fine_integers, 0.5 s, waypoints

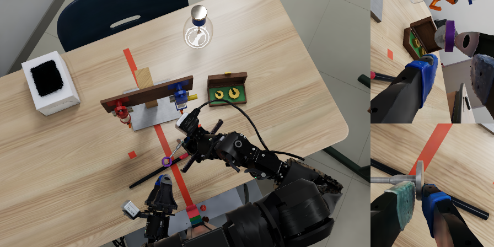R 240 -50 143, 41 41 -81, 50 -85 -17, 4. L 177 34 141, 86 -51 0, -18 -31 93, 25. Camera 76 21 1105, 21 -9 -97, -39 -92 0
23974,-4967,14334,-26443,-6517,-7464,360,17708,3362,14052,15885,5493,10830,2465

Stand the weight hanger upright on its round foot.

23943,-4932,14350,-26440,-6506,-7473,0,20801,1830,13943,15834,5708,10723,2425
